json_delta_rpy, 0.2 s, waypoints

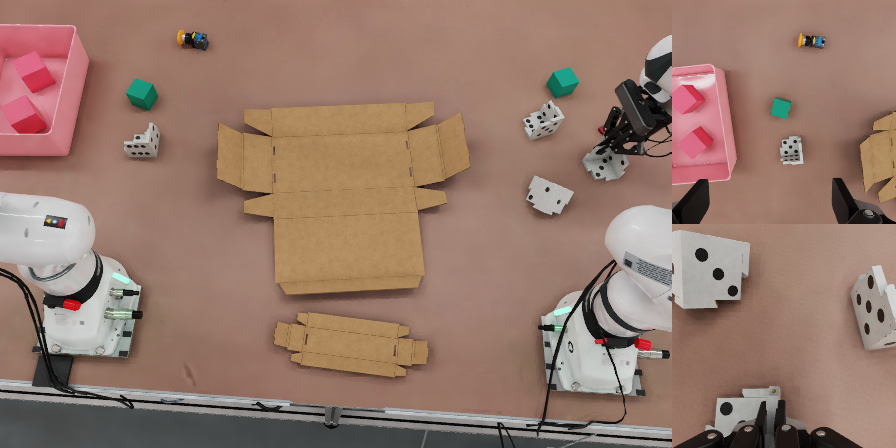R 418 -592 50, -11 40 -91, 96 29 1, 9. L 506 512 505, 0 2 -100, -3 -100 -2, 89. Camera -302 3 1166, 39 1 -92, 7 -100 2

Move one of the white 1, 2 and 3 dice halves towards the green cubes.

{"right": {"position": {"x": -3.5, "y": -3.8, "z": -0.6}, "rotation": {"roll": -1.1, "pitch": 0.6, "yaw": -0.8}, "grip": 0.29}}
